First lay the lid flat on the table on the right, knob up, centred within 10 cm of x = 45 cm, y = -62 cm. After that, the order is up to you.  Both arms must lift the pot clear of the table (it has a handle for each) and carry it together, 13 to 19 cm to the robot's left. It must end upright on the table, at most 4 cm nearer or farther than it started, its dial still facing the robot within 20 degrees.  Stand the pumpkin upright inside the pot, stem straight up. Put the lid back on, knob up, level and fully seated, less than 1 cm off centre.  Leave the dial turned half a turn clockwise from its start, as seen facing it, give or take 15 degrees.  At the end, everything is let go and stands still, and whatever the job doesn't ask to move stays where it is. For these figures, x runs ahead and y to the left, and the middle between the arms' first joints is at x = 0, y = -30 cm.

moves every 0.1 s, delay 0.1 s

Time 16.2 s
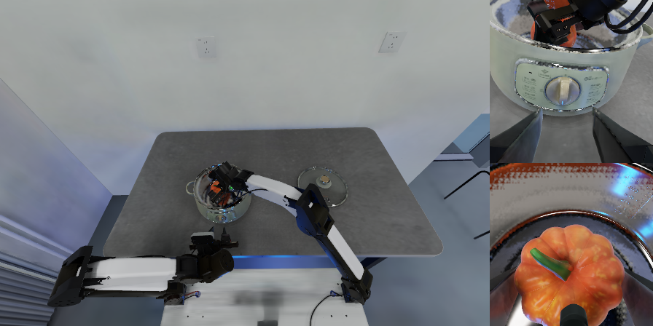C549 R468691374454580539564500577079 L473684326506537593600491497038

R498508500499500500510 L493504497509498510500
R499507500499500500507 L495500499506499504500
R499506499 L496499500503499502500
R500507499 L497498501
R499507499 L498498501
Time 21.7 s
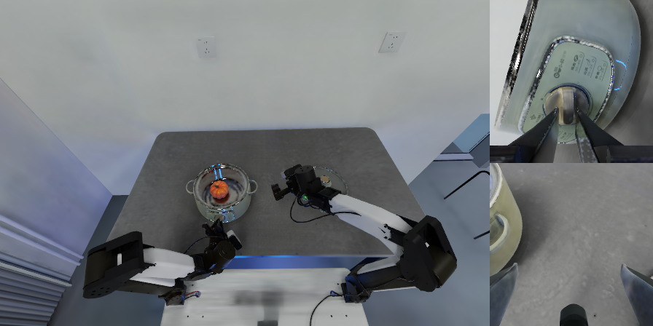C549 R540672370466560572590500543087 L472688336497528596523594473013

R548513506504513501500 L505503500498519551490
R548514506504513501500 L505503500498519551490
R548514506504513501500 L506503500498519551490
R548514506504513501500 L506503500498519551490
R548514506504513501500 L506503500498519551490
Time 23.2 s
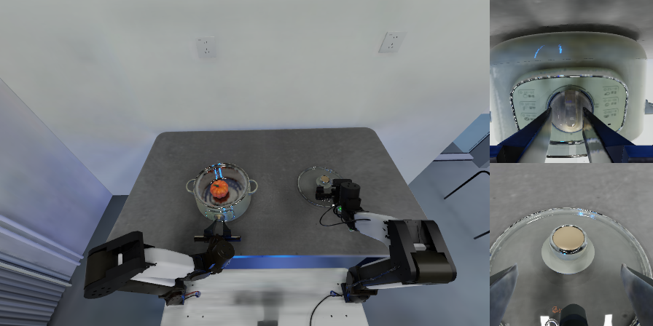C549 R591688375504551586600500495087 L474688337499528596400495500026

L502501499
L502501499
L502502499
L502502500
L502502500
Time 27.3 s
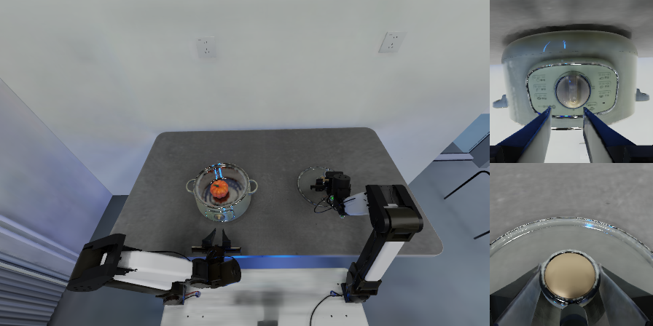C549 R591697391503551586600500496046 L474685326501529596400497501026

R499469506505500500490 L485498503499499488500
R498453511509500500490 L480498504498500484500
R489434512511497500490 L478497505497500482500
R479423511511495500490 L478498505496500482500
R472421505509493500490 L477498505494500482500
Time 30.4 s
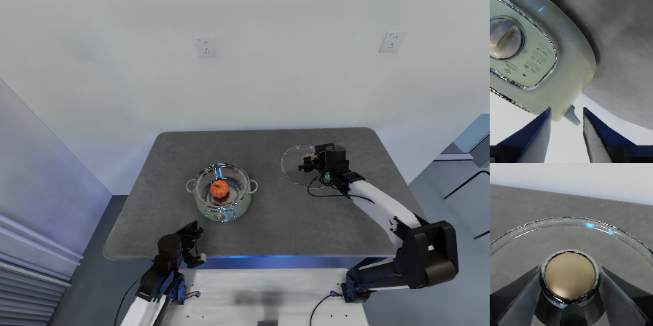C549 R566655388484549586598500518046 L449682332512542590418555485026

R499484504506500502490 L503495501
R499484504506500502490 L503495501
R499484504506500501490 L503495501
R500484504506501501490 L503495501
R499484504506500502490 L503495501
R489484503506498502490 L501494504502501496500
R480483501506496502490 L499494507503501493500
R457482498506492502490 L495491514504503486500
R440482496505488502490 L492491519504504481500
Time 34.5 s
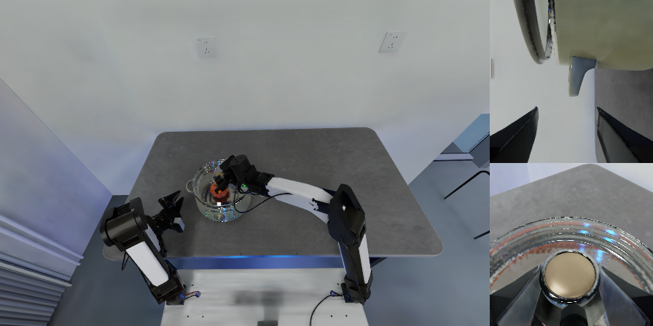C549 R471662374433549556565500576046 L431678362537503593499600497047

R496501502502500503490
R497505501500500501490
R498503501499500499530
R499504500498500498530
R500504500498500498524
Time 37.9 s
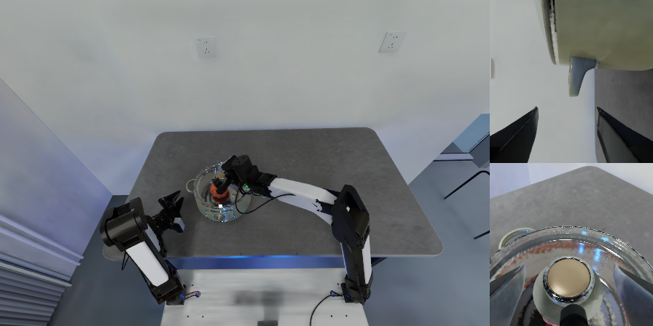C549 R475657371433548556564500577074 L431678362537503593499600497047

R543499480516496486500
R550511484525495480500
R553515488532494478500
R554517490535493476500
R552515491536493476500
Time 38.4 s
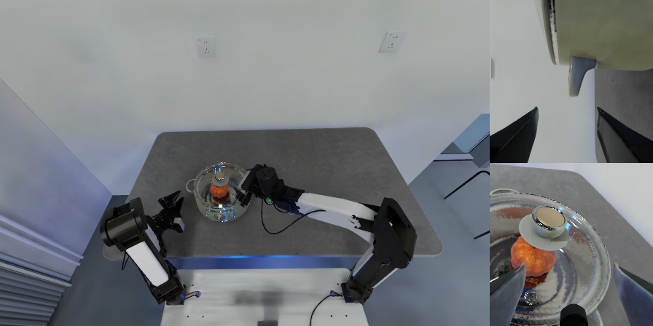C549 R498659362439539569551453572074 L431678362537503593499600497047

R545517493537493477496
R538520494537492477500
R528527497536492477488
R520530500536492477489
R511531501533492479486
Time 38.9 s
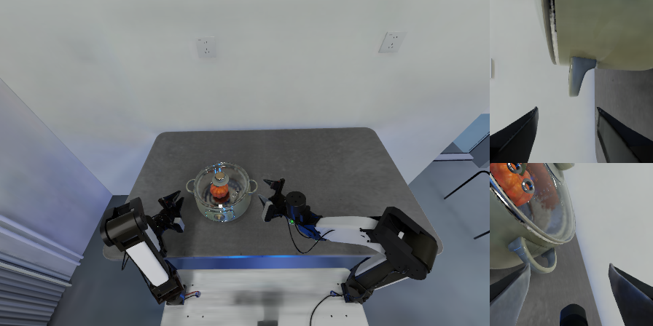C549 R516672360441517579519408534061 L431678362537503593499600497047

R507528502530493482490
R504519501522495488492
R503512499515497492500
R502507498507498495500
R502508497501499497500
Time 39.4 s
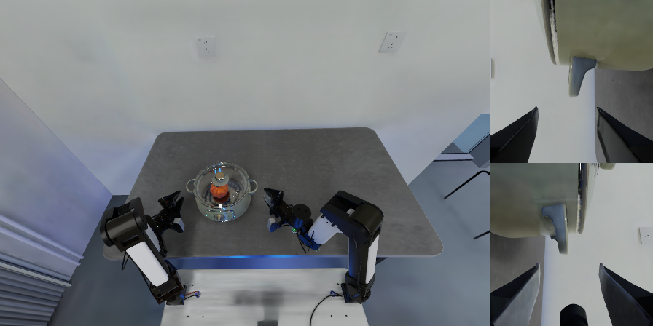C549 R518679362437500577501400501049 L431678362537503593499600497047

R502509497498500498500
R501511497496500498500
R501511498496500497500
R501511498496499497500
R501511497496499497500
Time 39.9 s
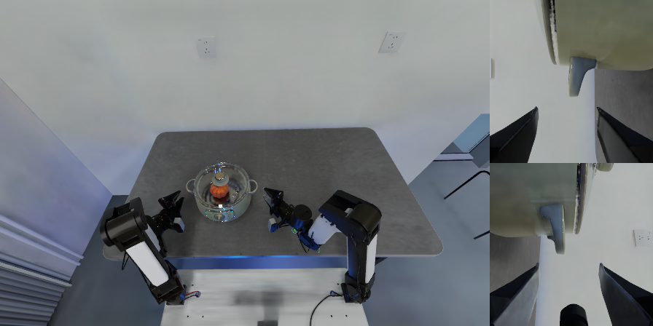C549 R518678362437499577501400500049 L431678362537503593499600497047

R501511497496500498500
R501512497496500498500
R501512498496500498500
R501511498496500498500
R502511498496500498500
R502511497496500498500
R499514501495501497500 L502500504
R496516506495502497500 L504501509
R489519514494503496494 L506503519500499500492
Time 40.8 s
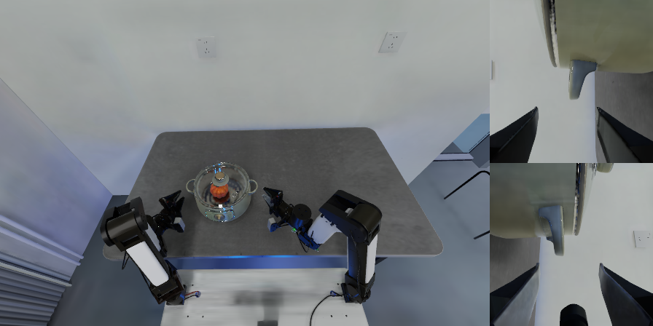C549 R516679363437499577501400500049 L433678363538503592499600497047

R485521520493504496494 L508504527500499500492
R485520520493502496488 L508505528499498500489
R487519518494501497491 L507505526499498500493
R492517512494500497493 L504505519499498500494
R496516506494500497500 L502504512
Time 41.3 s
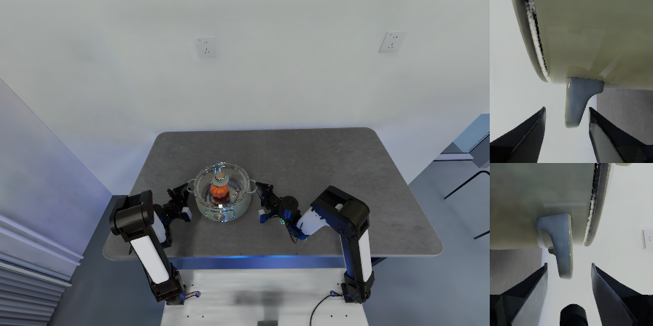C549 R509681373439502579499400502034 L437680375538503593499600497034

R499515502495500497467 L500503506499499500467
R501515499495501498468 L499502504500499500468
R502515498495501498483 L499502502500499501483
R501512498496500498490 L499500502500499501490
R501512498496500498490 L499500502500499501490
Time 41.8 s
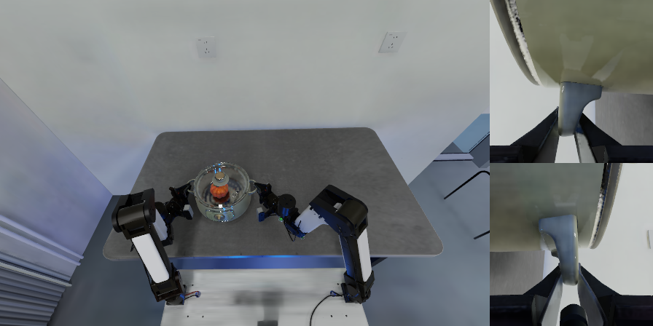C549 R508681374439503579498400503012 L437680376538503593500600497012

R501513497496500498490 L499500502500499501490
R501513498496500498490 L499500502
R501512498496500498490 L499500502
R501512498496500498490 L499500502
R501513497496500498490 L499500502
R501513497496500498490 L499500502
R501512498496500498490 L498500502
R501512498496500498490 L498500502
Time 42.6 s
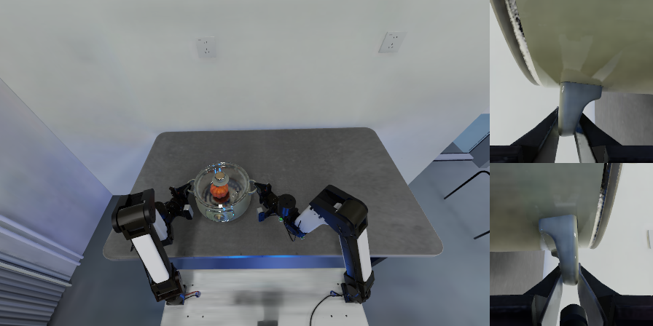C549 R508681374439503579498400503012 L437680376537504593499600496012

R501513498496500498490
R501513498496500498490
R501512498496500498490
R501512498496500498490
R501513498496500498490
R502513498496500498490
R502512498496500498490
R502512498496500498490
R502513498496500498490
R502513498496500498490
R502512498496500498490
R502512498496500498490
R502513498496500498490
R502513498496500498490
R501499499500500502490 L500492501504500501490
R500485500504500505490 L500483502508500502490
R499471501507500508490 L500474502511500503490
R499458501510500511490 L500465503514500504490
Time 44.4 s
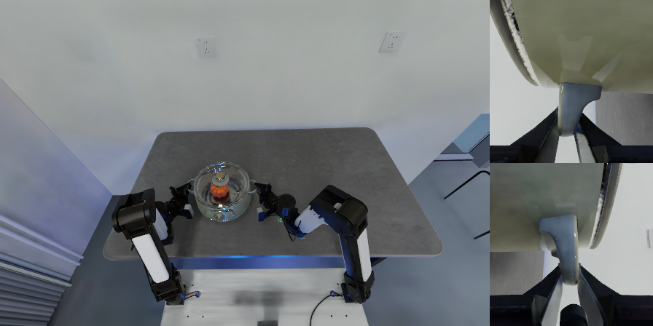C549 R509681374440503580498400503012 L437680376537504593498600497012

R499453501510500511490 L500459502514500504490
R499448500510500510490 L499454501514500504490
R496445500510500510490 L496452501514500504490
R492446500510500510490 L493454500514501504490
R483450500509499510490 L484460500512501504490
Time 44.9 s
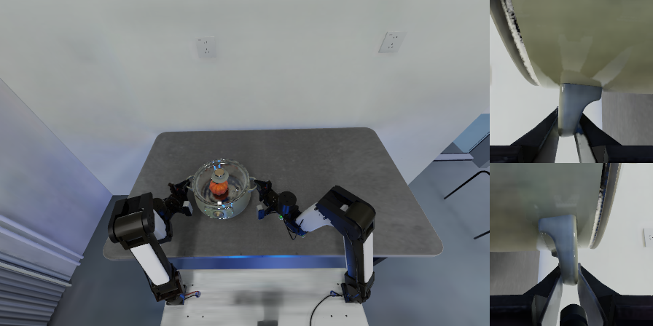C549 R507675374440503580499400503012 L436674377536503593498600498012

R476453500509499510490 L477465499511501505490
R468457500509499511490 L469470499511501505490
R463459500508500512490 L464474499510500506490
R460461500508500512490 L461477499509500506490
R460461500507500512490 L460480499509501506490
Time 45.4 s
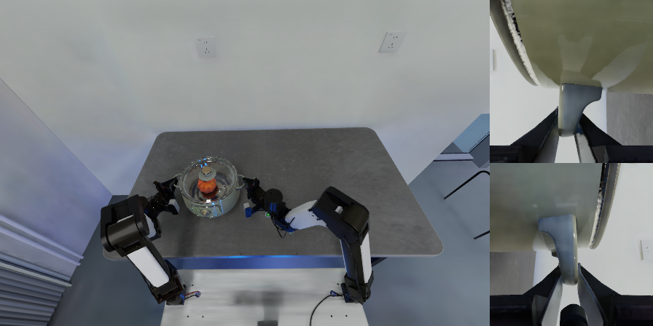C549 R492672374439503579499400503012 L421671377535503594498600498012

R461461501507500512490 L461481499508501506490
R461460501507500513490 L462481499508501506490
R466460501507500513490 L466481499507501507490
R470461500507500513490 L470483499507501507490
R476463500507500513490 L477486499507502506490
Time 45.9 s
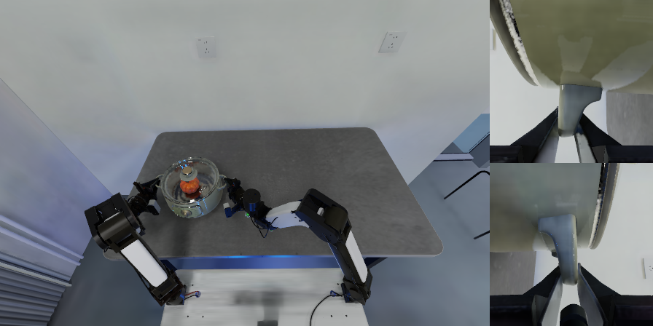C549 R474673374439503579499400503012 L403671377535503594498600498012

R481466501507500513490 L481489499506501506490
R487468501507500513490 L487491498506501506490
R491469500507500513490 L492493499506501506490
R495472500507500513490 L496496499507502506490
R497472500507500513490 L498495499507502507490
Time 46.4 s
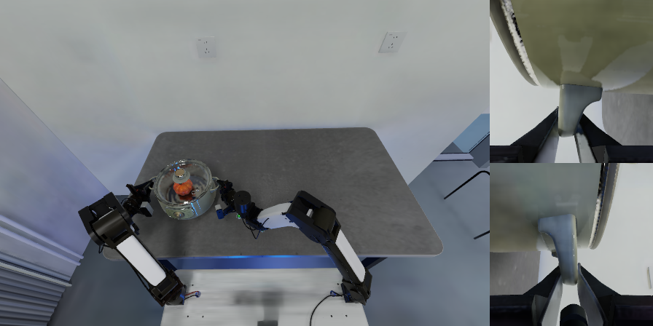C549 R469677374438504578498400504012 L397676377534503594499600497012

R498470500508500513490 L499493499507502507490
R498468500508500513490 L500491499507502507490
R499476500506500510490 L500492498506501506490
R500484499504500507490 L500493498504501504490
R501492499502500504490 L501494498503501502490
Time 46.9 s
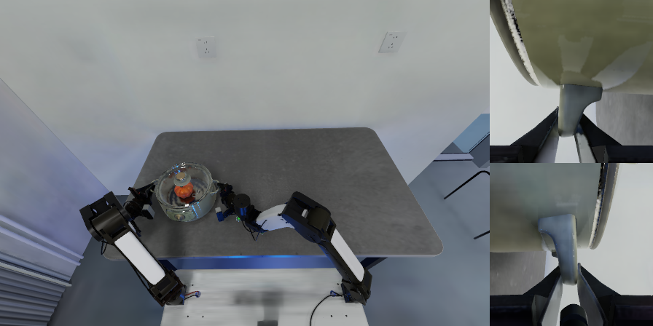C549 R468681374438505578498400504012 L397680377535504594499600497012

R501502498500500501490 L501497497502501501490
R501509498499500499490 L501499497501501500490
R502515498497500497490 L501501497500501499490
R501514498498500498534 L501501497500501500533
R501513498498500498534 L501500497500501500533
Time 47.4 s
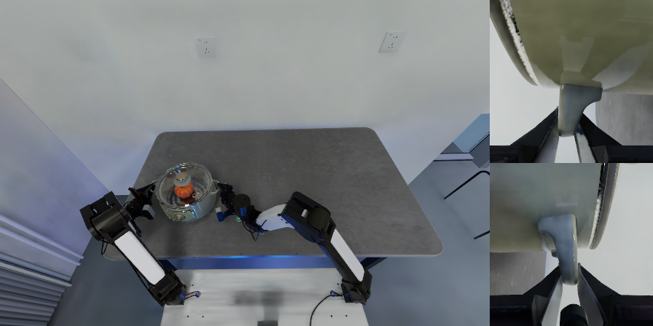C549 R468681374438504578499400504020 L397680377534503594499600497019

R501514498497500497524 L502501497499502499525
R501514498497500497505 L505501496499503499506
R501515498497500497500 L505501496499503499500
R501515498497500497500 L505501496500503500500
R501514498497500497500 L505502496499504499500
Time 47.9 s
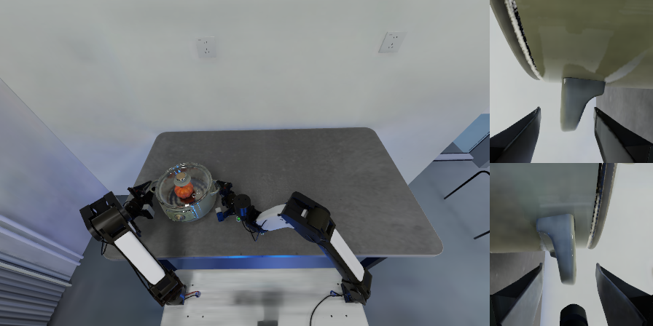C549 R468681374438503578499400504043 L396680377532503595499600497043

R501514498497500497500 L506502496499504499500
R501515498497500497500 L506502496499504499500
R501515498497500497500 L506502496499503499500
R501514498497500497500 L506502496499503499500
R501514498497500497500 L506502496499504499500
R501514498497500497500 L506502496499504499500
R501515498497500497500 L506502496499504499500
R501515498497500497500 L506502496499504499500
R501513498497500497500 L506502496499504499500
R501511498497500497500 L505501497
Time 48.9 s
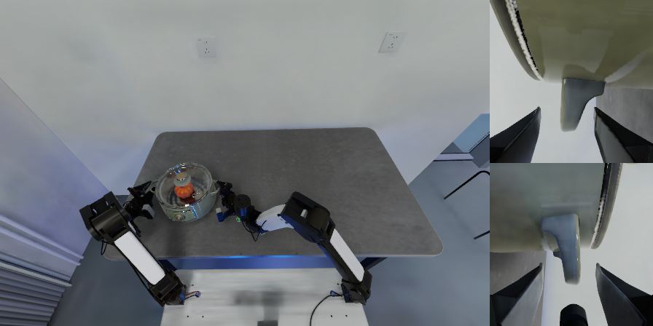C549 R468682374438504578498400504043 L396680377533503594499600497043

R501511498498500498500 L504501497
R501509498 L504501497
R500508499 L504501497
R500509499 L504501497
R500509499498500498500 L504501497
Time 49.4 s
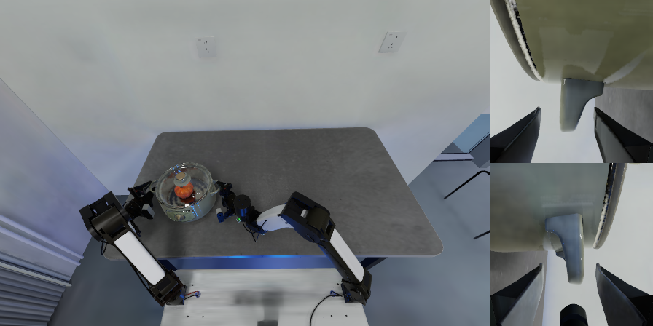C549 R468682374438505578498400504043 L396680377533503594500600497043

R501508499 L504501497
R501509499 L505501497
R500509498 L503501498
R500508499 L502501499
R501509499 L502501499
R501509499 L502501499
R501508499 L502501499
R501509499 L502501499
R501509499 L502501499
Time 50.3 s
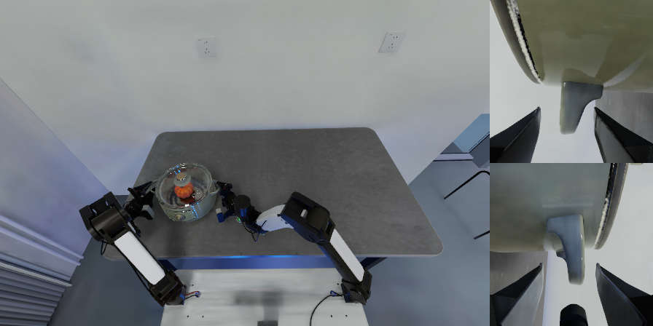C549 R468682374438505578498400504043 L397680376535503594500600497043

R501509499
R504508495 L499500495
R507508491 L497500491
R513503483499500499507 L492499480501500501507
R518498477500500501507 L490497472501500501507
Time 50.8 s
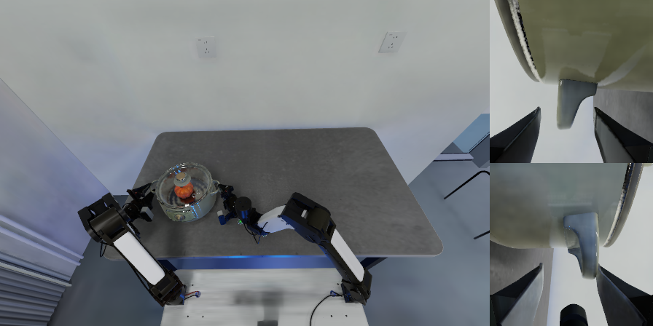C549 R471685370438508578495400506047 L396681372535504594501600496046

R518497476500500501507 L489496471501500501507
R517497478 L491497474
R513498485 L495498481
R509498490 L497498488
R505500495 L499498494
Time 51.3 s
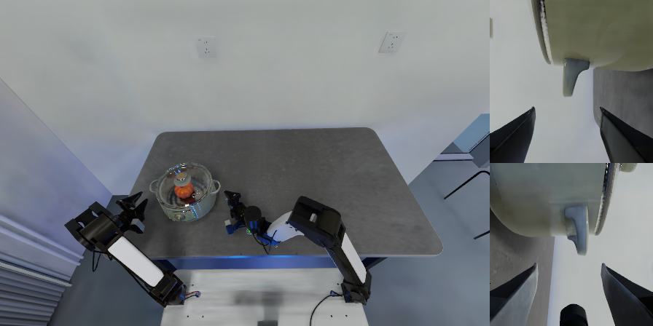C549 R478684361437507578496400506053 L391680361535503594500600497052

R502500498 L500499498
hold
hold
hold
hold
hold
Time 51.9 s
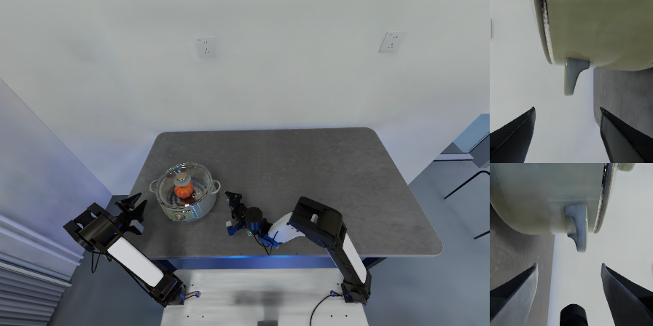C549 R479684361438507578496400506053 L391680361535503594500600497052

hold
hold
hold
hold
hold
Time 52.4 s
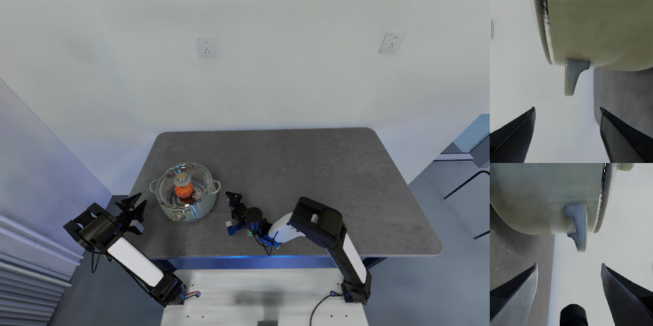C549 R479684361438507578496400506053 L391680361535503594500600497052

hold
hold
hold
hold
hold
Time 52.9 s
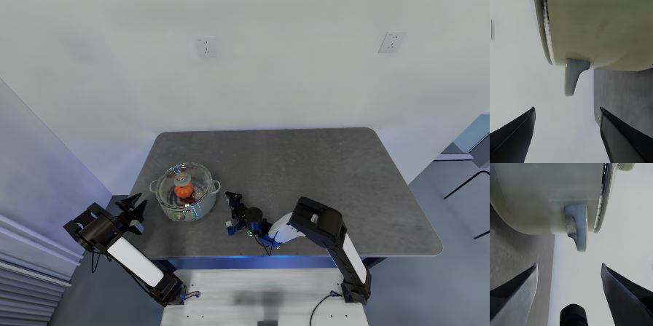C549 R479684361438507578496400506053 L391680361535503594500600497052

done
